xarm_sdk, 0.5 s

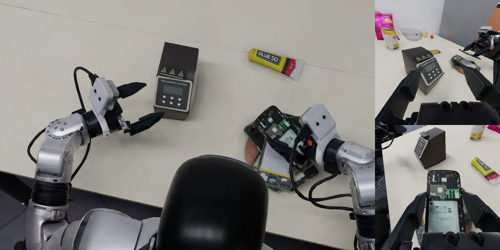R 293 -94 103, 37 78 -51, 85 -50 -14, 63. L 281 169 141, 65 -75 -11, -73 -65 21, 76. Camera -68 12 955, 36 9 -93, 23 -97 0
right.set_servo_cartesian([292.5, -94.1, 102.8, -164.7, -58.3, 46.5])
right.set_gripper_position(647)
left.set_servo_cartesian([281.2, 168.9, 141.3, 118.9, -76.2, 12.4])
left.set_gripper_position(777)

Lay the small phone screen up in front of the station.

right.set_servo_cartesian([298.4, -83.4, 173.5, -113.6, -71.1, 2.5])
right.set_gripper_position(228)
left.set_servo_cartesian([286.0, 123.7, 190.8, 68.1, -68.2, 52.5])
left.set_gripper_position(774)
